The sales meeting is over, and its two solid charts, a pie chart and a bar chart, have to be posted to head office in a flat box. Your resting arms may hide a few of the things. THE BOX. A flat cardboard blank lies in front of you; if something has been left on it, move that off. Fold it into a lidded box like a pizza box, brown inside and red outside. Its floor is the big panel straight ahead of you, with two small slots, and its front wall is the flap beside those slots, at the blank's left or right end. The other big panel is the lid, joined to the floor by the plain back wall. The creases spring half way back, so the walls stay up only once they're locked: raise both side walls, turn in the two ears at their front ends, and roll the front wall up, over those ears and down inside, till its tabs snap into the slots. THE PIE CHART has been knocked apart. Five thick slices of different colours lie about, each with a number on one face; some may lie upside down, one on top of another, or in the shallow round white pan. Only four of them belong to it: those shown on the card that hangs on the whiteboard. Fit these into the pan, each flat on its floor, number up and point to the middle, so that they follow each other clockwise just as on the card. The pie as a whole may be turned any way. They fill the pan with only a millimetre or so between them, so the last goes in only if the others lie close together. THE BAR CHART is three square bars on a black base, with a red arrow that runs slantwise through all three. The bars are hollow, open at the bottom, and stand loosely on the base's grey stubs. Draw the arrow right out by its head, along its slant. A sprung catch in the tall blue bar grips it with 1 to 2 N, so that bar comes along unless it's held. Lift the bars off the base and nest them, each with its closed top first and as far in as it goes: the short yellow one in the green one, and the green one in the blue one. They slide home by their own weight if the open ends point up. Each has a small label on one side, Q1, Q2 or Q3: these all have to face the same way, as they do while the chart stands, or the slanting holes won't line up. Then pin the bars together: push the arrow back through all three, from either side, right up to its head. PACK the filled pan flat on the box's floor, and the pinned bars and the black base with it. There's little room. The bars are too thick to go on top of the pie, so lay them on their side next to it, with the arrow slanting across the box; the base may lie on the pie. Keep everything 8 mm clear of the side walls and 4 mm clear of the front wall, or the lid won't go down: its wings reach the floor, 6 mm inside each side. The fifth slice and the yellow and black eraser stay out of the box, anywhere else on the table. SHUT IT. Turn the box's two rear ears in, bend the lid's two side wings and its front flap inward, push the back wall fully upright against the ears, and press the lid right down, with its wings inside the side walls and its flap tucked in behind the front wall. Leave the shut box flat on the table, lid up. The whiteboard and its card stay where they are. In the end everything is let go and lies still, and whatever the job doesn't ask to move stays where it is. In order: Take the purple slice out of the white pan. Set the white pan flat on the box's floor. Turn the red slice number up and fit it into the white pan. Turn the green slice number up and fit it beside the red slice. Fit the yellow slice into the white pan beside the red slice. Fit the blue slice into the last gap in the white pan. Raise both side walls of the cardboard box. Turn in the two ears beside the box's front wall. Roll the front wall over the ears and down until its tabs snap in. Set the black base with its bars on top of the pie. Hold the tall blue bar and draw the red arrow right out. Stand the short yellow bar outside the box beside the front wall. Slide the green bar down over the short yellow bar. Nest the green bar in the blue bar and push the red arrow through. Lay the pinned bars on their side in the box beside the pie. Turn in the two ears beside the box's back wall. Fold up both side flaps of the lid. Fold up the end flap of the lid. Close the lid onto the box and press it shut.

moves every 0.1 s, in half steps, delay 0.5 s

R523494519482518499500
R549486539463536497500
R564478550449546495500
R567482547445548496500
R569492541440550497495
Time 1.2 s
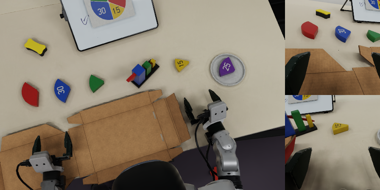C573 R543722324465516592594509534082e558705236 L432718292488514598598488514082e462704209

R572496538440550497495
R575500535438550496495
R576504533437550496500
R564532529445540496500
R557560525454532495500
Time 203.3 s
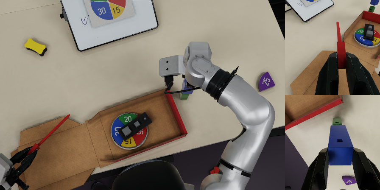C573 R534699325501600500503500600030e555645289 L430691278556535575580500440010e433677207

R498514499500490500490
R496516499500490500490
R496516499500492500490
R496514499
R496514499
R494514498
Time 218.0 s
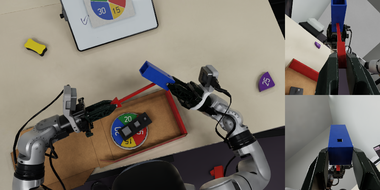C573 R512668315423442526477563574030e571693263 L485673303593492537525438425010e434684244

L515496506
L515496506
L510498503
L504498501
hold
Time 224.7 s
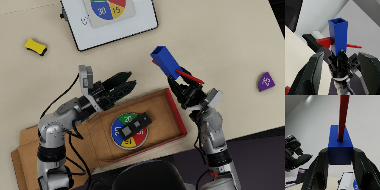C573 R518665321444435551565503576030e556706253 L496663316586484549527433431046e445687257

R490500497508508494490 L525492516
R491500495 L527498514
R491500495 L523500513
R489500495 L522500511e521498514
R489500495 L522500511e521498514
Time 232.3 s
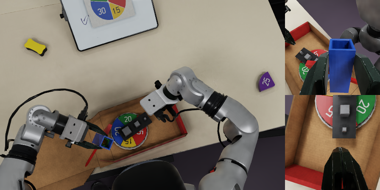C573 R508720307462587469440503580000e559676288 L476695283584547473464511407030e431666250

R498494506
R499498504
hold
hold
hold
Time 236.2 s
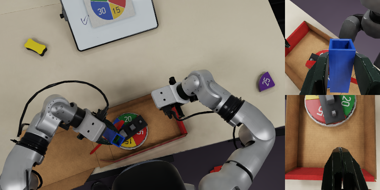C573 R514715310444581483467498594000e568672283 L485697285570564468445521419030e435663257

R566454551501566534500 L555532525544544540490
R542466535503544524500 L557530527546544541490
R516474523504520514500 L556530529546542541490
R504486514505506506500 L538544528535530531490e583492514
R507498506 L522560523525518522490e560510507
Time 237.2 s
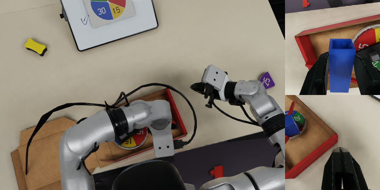C573 R535704323424557529536501593000e582663266 L514710291505600495401505489030e469654276

L498506501
L498504501
hold
hold
hold
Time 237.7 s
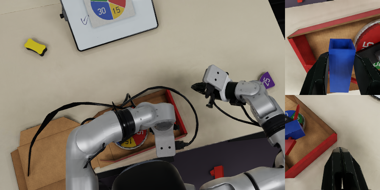C573 R536704323424557530538501593000e582663266 L514714293502600498400502491030e472655276

hold
L508518502502500499490
L513534506
L510528507
L502524509
L499526504
L500524500
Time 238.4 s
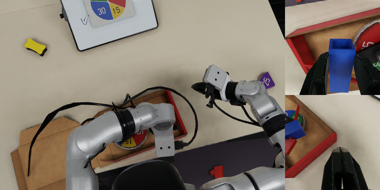C573 R536704323424558530538501593000e582663266 L514715293501600499400501491030e472656276

L499520502
L499518502
L500518500
L500516500
L500516500
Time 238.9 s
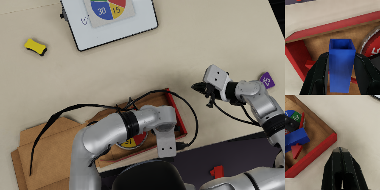C573 R536704323424558530538501593000e582663266 L515722293502600499400502491030e474660276

L499516502
L499512502
L500506500
hold
hold
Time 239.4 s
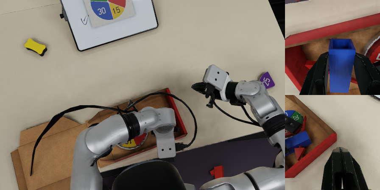C573 R536704323424558530538501593000e582663266 L515726293502600500400502491030e475663276

hold
L501500498500502500514
L501500498500500500511
L500500500500500500506
hold
hold
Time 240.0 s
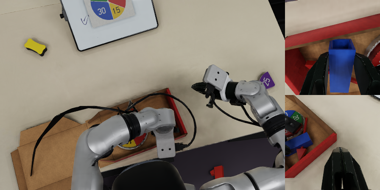C573 R536704323424558530538501593000e582663266 L515727294502600500400502491030e475664276

hold
L500468500
L500438500
L494424498497492495500
L491432495493484489500
L473454498488466484495
L464468502485452479495
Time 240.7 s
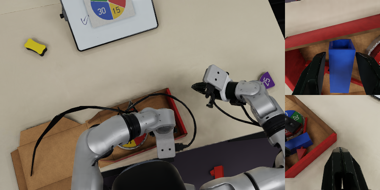C573 R536704323424558530538501593000e582663266 L515727294502600500400502491040e475663276

L453482505482442476493
L451490504482438476495
R490502491501496498500 L452492507483438474493
R480502484503492497500 L452490509483436474495
R455504462504482495500 L452488509483436472494
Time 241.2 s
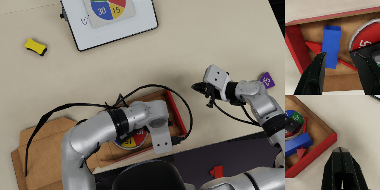C573 R536704323424558530538501593000e582663266 L510715295507600498403506477037e467657276

R434504447504474493500 L451488511483436472500
R411508426505464489500 L451488511483436472493
R400514414506458487500 L450486512485436473495
R393520402506456485500 L450486514485436473493
R393524397507454483500 L449486516485436473495
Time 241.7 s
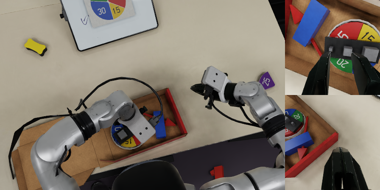C573 R534704322424559529536500593000e582663266 L496714298525597493428514432026e451658271

R396528394506454481500 L449486518485436473493
R400532395506456479500 L446484521485434473495e470516462
R403534396507456477500 L444484521485434473495e473516463
R407534399507456475500 L443482523487434473500
R408534402507456475500 L441478524487434473500
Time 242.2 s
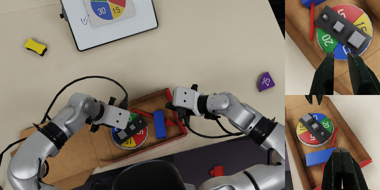C573 R513704307421561512509493599000e579665270 L482713300544590498473512404016e439660262

R411536401507458475500 L441482522487434473500
R426554418506464479500 L451504519488442476494
R440568436508472481500 L459526517492452479494
R465552471508484488500 L477520514496472486500
R481524488507492496500 L490502512502488494500
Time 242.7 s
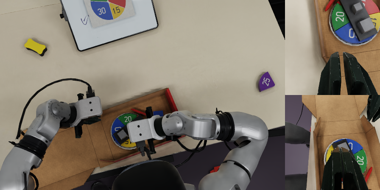C573 R487705285427568490473486595000e562676285 L468712303557581513524499403006e433663254

R496508501506498500500 L499490510
R495502494504496501500 L502490507
R495500494504496501500 L500490506
R495500494504496501500 L502490507
R497500497 L500492506
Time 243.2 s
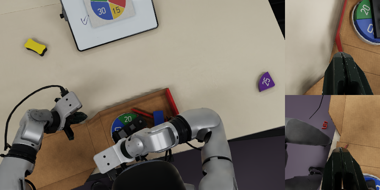C573 R473714270440576476452489587000e538681291 L458717305559576527555486418000e431666250

L499494504
L499494502
hold
hold
hold
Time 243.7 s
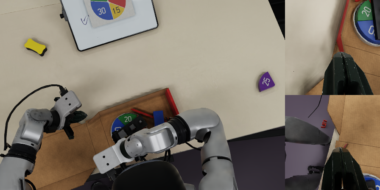C573 R473715270440577477451488587000e538681291 L458716306559576528556486418000e431666250

hold
R497516497 L499518502
R493534496 L499534504
R491546495 L495550503
R492550498 L491556502
R493534508 L500540487
R494516519 L510522474
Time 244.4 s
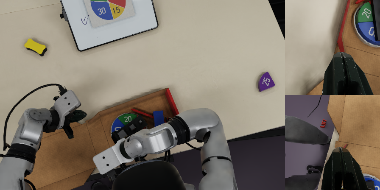C573 R472715270440577477451487586000e538681291 L458715307560575529556487418000e431666250

R497506516 L514512473
R500504521 L522510475
R502504521 L521510479
R502504521 L521510477
R503504518 L516508482
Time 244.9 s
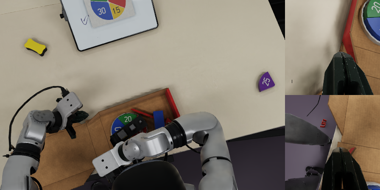C573 R471723269440576476450487585000e538684289 L458722307560574530556487418000e432670252

R504504516 L515508486
R506504516 L516508488
R506504516 L518508489
R505504518 L519508487
R504504516 L514506489
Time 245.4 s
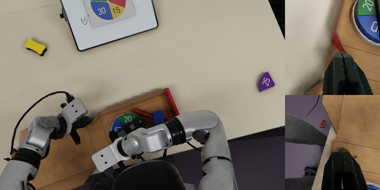C573 R470723272440576476449487585000e539683290 L461723304559575530556488418000e431669249

R503504511 L509506490
R503504511 L504506493
R505504512 L504506493
R503504509 L504506495
R503504509 L502506494
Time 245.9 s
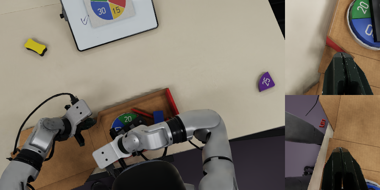C573 R470723274440576475449487585000e539682290 L464723303559575530556488418000e430669248

R503504509 L501504496
R504504507 L503504497
R502504507
R503502503
R503502503
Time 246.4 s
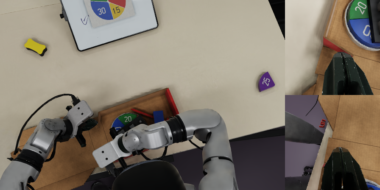C573 R470723274440576475449487585000e540682290 L465723302559575529556488418000e430669248

hold
hold
hold
hold
hold
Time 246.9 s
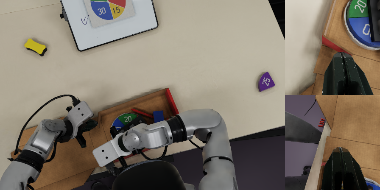C573 R471723275440576477450487586000e540682291 L465724301559575529556487418000e430669248

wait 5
R495480490498502501500 L487480502
R489462480 L474462503499502504500
R459456456490508505519 L438460498494508521514
R427456437484510512519 L410470494489514536510
R409466427477516514532 L381488486482516553516
R405476434476522512521 L366496479480516561509
R423508450479520508518 L360496479479518565516
R443540467486516506509 L356494478478520567512
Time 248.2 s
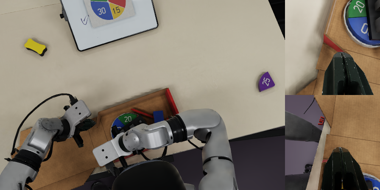C573 R470721274440577478453488587003e538682290 L463720301559576527555487417002e430667248

R467534484494508507505 L356494478478520567517
R479510487500500506500 L359492477478520567512
R488494492500498506500 L382518482482516553510
R490492491 L408542485488512542505
R488490490500496506500 L445536490493504525500
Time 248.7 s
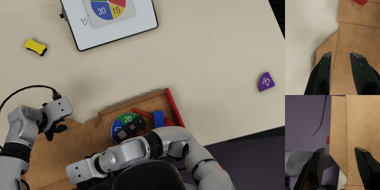C573 R453718260433569474464500593044e522690281 L439716299529595511545496411027e431660251

R490490491 L465512492497500516500
R493492494 L480498496500498508500
R495494494 L485498495
R497496495 L485498495
R499498498 L487496496
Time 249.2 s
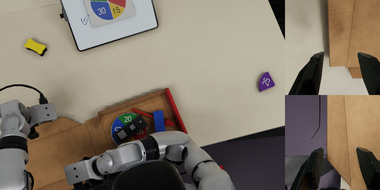C573 R451722259431568475467501594047e521692279 L418721296494600497533499405045e433660255

L488496497
L494498498
L496496501
L498496501
hold
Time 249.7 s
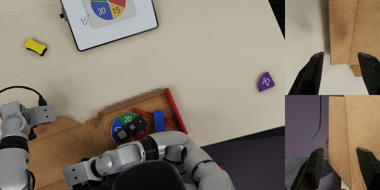C573 R450722258430567474466500594047e521692279 L415722296490599496532500405045e433661255

hold
hold
hold
R500516500 L500518500
R500534500 L501534498
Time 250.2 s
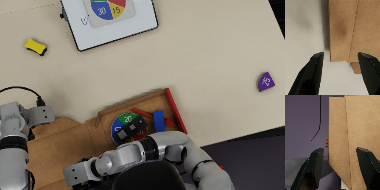C573 R450721258430567474465500594047e521692279 L414721295489599496533500405045e433661255

R500548500 L501548496
R501554504 L502552494
R498532514 L506530487
R495510526 L509506478
R494492527499502498495 L514490473
R495484526499504498495 L518484476
R494480527500506500488 L519484472
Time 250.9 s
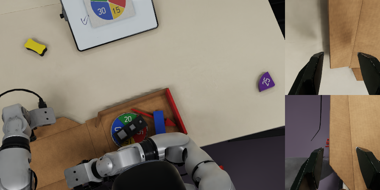C573 R450726257430566474464500593047e522693278 L414727295488599496533501406045e433663255

R496484528501506498488 L519490470
R498492522501506498492 L519496477495502496500
R500496523499506498488 L517500478495502496500
R501498519497504497488 L515500477
R498498520497504497493 L515500477
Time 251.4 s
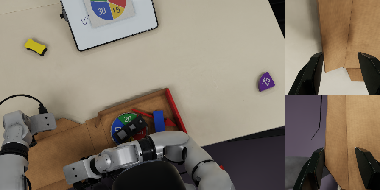C573 R448726260431566472463500593041e521692279 L414726291487599498533503406045e431662251

R499500518497506497500 L513502483
R500500515491506495490 L513504485
R502500509483504493494 L513504485
R502502507478504491491 L513504483
R503502505476504491493 L514504481
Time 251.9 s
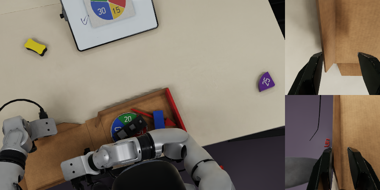C573 R448724262431567472463500593021e521690280 L416723287487599497532502405045e429659247

R501500504483504493494 L512504487
R500500506493504496500 L511504491
R501500504 L508504494
L508504494
L507506496
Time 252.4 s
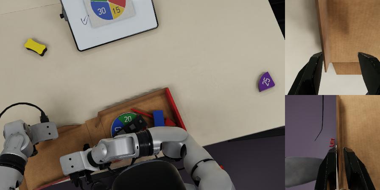C573 R448724263433566467463510593007e520689281 L417723284486599497532502405045e428657245

L507504496
L507504496
L506504495
L505504497
L503504497
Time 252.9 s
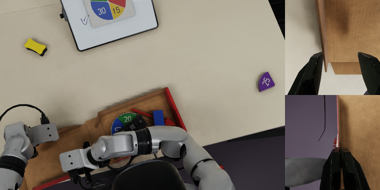C573 R448724263434566465464514592003e520689281 L417723283486599497532502405045e428657244

hold
hold
hold
hold
L495490517
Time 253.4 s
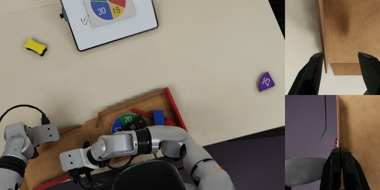C573 R448724263434566464465515592003e520689281 L418723283487599497533501405045e428657244

L487478536
R499500502502502501500 L475456536507488498500
R501500496504500501500 L462440529515476498500
R502500494510498503500 L450442523523454494500
R503500490511498505500 L438452527528438491500
R503502488515498506500 L426464530532428491495
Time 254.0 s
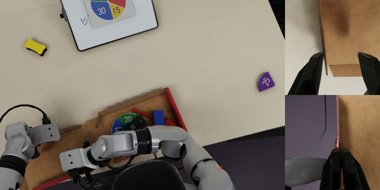C573 R448724263434566464465515593003e520689281 L419723284489599495532499405045e428657244

R503502488515498505500 L425472528533426489495
R503502488512496503500 L430482519533426489491
R502502492506496502500 L434486512533424489493
R502502492 L457490489532424491500
R502502494 L479490473532424491500
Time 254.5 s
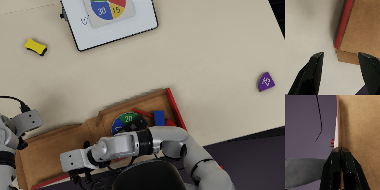C573 R448724264432566469467510594003e520689281 L410714289494600503556506418045e429656246

R502502494 L509494455531428488500
R502502494 L530502455531432486500
R499502496 L538508451531432486500
R499502496 L542510456534432485500
L536532471531444486500
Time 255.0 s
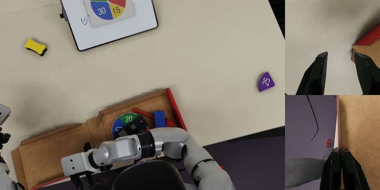C573 R448724263431567472466504594003e521690281 L397713289496597522592513463035e429659246

L529552486528454490500
L512538501518474497500
L494512498510486503500
L487494500503494505500
L490496497
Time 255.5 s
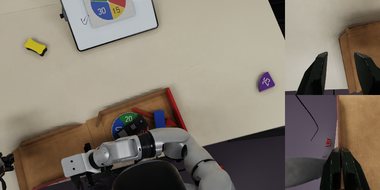C573 R448724263431567473465503594003e521690281 L401717273488593535598506518035e426654226

L489496495
L488494497
L490496497
L492498498
L494498498
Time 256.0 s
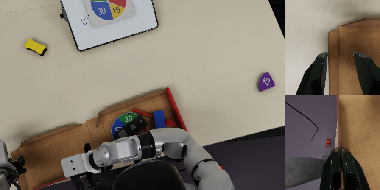C573 R448724263431567472465503594003e521690281 L406723273486589543595499532035e427654223

hold
hold
hold
L500514500
L499530498
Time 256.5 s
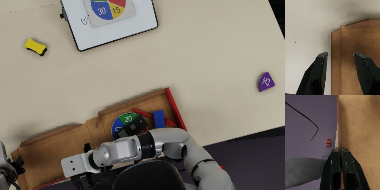C573 R448724263431567472465503594003e521690280 L404723272485589542594500534035e427654223

L498540499
L499544496
L499530498
L506514500
L516502503
L526498505
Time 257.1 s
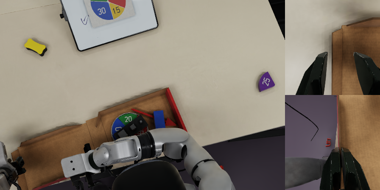C573 R448724263431567472465503594003e521690280 L404725272484589542594500534035e427655223

L527492508
L522490509
L524492511
L525494514
L523496513504502495500
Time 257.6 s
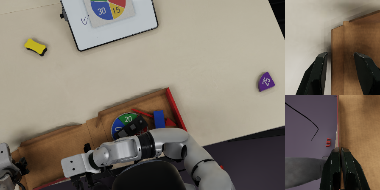C573 R448724263431567472465503594003e521690280 L405730272483589542594502534035e426657224

L520498510504502495500
L518500510504502495500
L516500509504502495500
L514500508504502495500
L514500508504504495500
